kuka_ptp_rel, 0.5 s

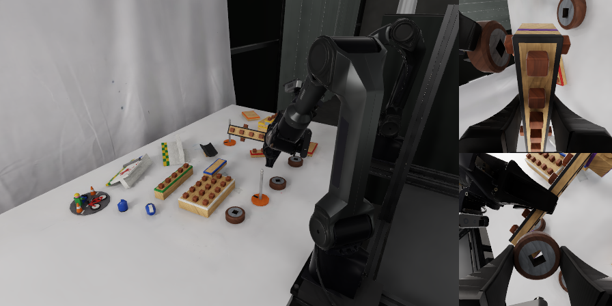R joints 11 91 -47 60 60 -76, 246 -85 154, 1 76 -65, 77 -42 -48, 51. L joints -37 100 -34 30 -38 85, 287 -14 126, 49 -76 -42, -4 46 -89, 31. Camera -47 715 497, 50 -73 -47, -83 -56 0

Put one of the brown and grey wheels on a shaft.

R: PTP_REL {A1 -0.13, A2 0.14, A3 -0.27, A4 -0.11, A5 0.15, A6 0.06}
R: GRIP(10.2)
L: PTP_REL {A1 0.00, A2 0.00, A3 0.01, A4 0.01, A5 0.13, A6 0.00}
L: GRIP(0.0)
